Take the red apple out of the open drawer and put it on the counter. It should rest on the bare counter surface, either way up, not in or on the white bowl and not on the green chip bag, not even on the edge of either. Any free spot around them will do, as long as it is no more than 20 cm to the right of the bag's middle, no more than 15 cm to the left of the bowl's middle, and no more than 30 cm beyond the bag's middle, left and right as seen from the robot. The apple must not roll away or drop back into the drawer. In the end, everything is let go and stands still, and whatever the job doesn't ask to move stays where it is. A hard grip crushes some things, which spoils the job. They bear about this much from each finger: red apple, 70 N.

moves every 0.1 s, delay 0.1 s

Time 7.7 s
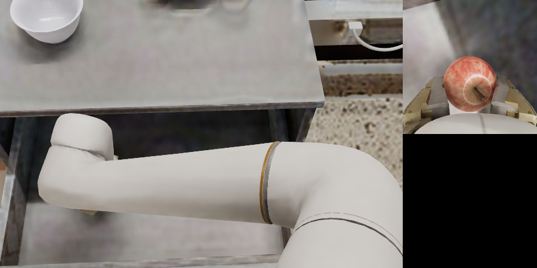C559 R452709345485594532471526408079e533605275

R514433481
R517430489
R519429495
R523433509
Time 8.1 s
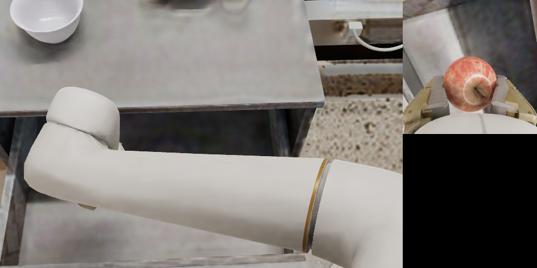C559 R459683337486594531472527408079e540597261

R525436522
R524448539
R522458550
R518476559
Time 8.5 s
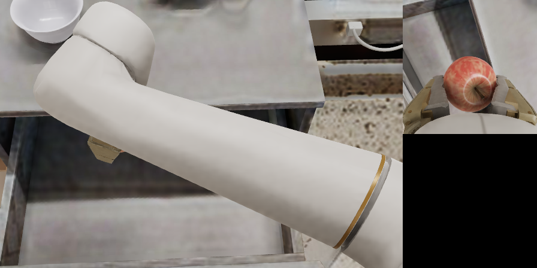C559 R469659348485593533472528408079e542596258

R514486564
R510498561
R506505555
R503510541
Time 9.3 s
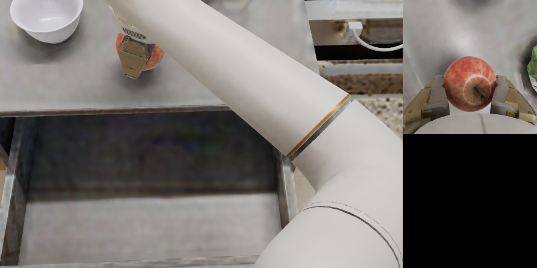C559 R475658382485593532471527408079e531607280

R500497501
R500497501
R500497500
R501497501
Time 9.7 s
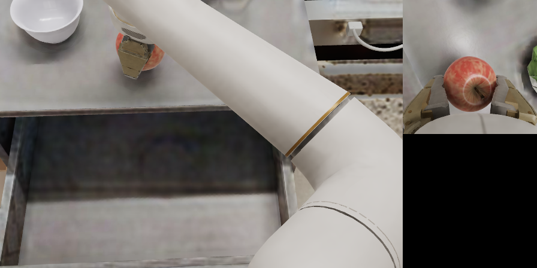C559 R474658382485593532471527408079e531606279

R501498501
hold
hold
hold
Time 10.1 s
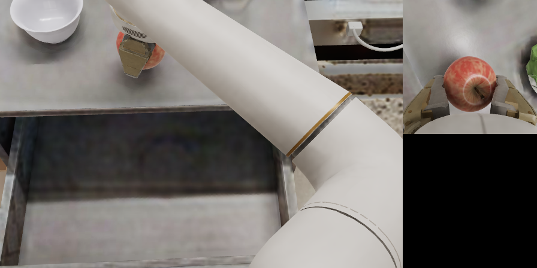C559 R475658383485593533471528408079e531606279

R499505504
R499511507
R500515506
R501514503
R502511501
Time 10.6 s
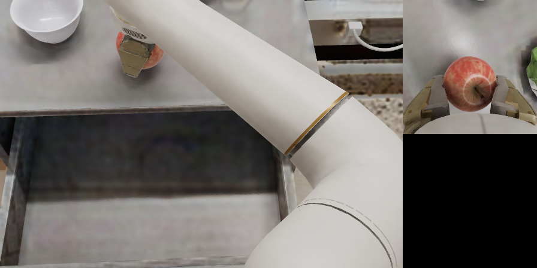C559 R474660385484593533471528408079e530607280

R501509500
R501506500499501499540
R501504499499501499540
R501496497501500500533
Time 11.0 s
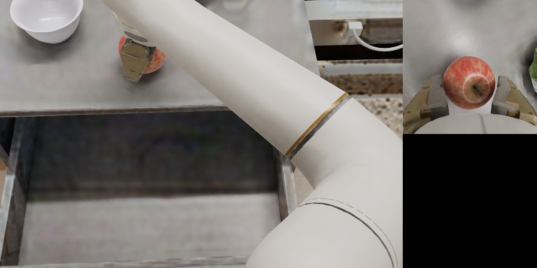C559 R475662385485593533471528409096e531607280

R503489494502500500513
R508473488503500500500e505484481
R511462483503500500500e506481476
R514456479504500500500
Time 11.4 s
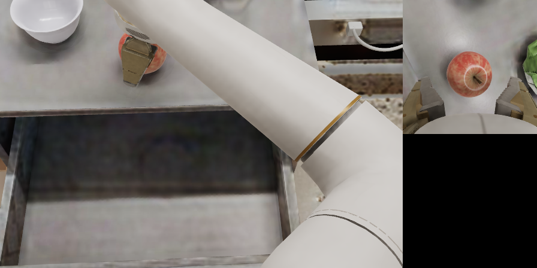C559 R477654382484592536471531409119e533603275

R516458477504500500500
R516469480504500500500
R514479484503500500500
R508491491
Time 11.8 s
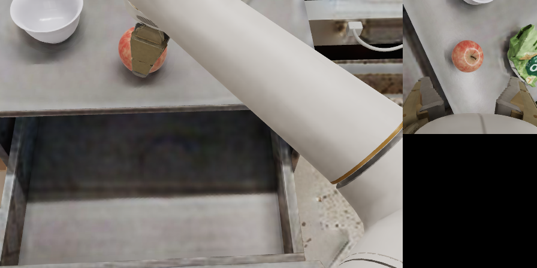C559 R482638374484589542471536412119e537597265

R503499497
R500504499
R500504499
R500504499
R500504499
R500504499
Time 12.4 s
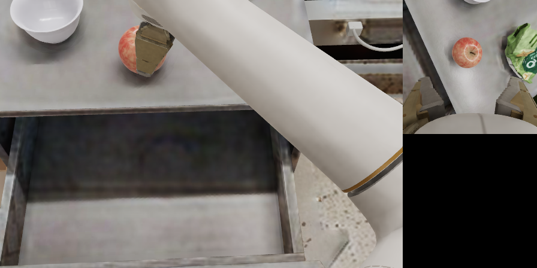C559 R484636373484589543471537412119e539596263

R500503500
hold
hold
hold
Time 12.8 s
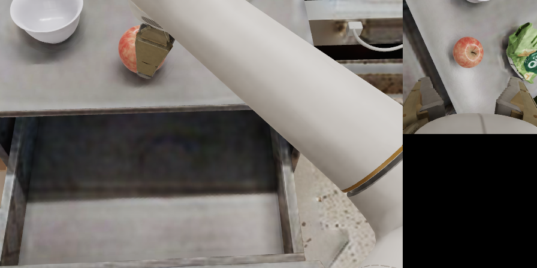C559 R484637372484589542471537412119e539596263

hold
hold
hold
hold
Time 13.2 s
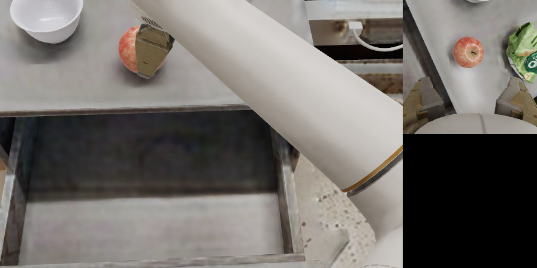C559 R484637372484589542471537412119e539596263

hold
hold
hold
hold
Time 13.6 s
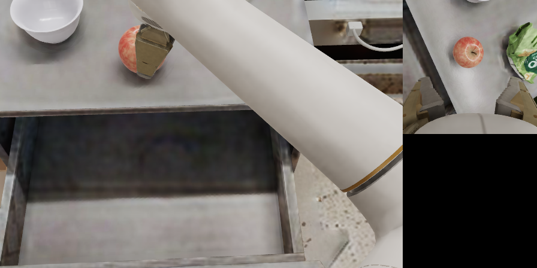C559 R484637373484589542471537412119e539596263

hold
hold
hold
hold
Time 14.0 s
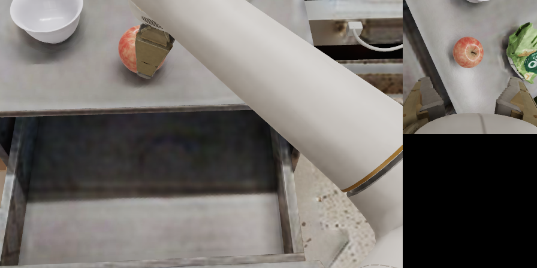C559 R484637373484589542471537412119e539596263

done
